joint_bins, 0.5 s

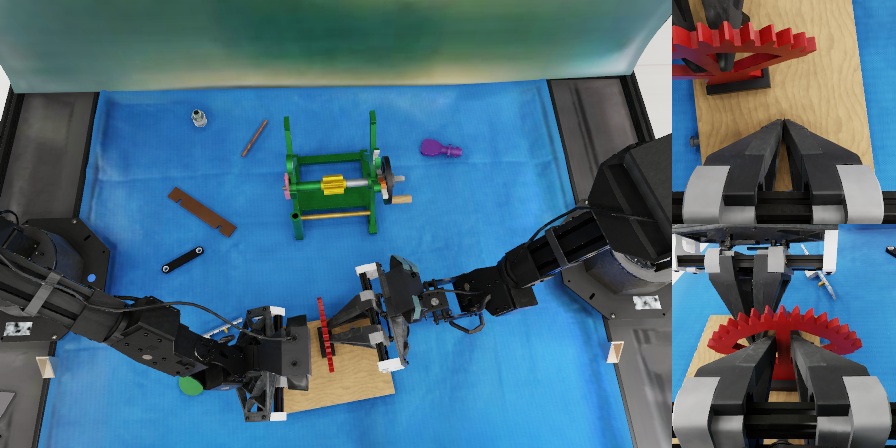R joints 14 26 45 4 -57 4, -108 6 68, -18 95 -24, 98 16 -9, 9. L joints -26 14 34 56 16 -79, -150 55 28, -1 -57 -82, -100 -2 2, 0. Camera -207 3 771, 36 -1 -93, -3 -100 0

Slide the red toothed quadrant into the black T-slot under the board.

128 128 128 128 128 128 0 124 112 133 105 134 149 0
